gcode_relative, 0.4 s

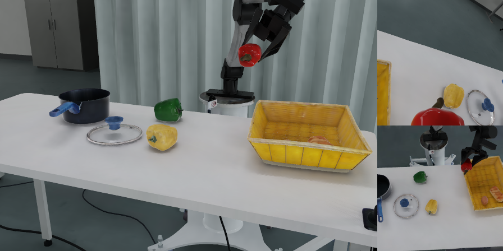R 474 148 259, 79 -38 -47, -12 -86 50, 58. Camera 1599 301 441, -90 -27 -34, -29 96 0

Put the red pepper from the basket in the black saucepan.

G91 G1 X-1.2 Y-57.4 Z33.1 A-0.6 B3.4 C2.3 S50.5
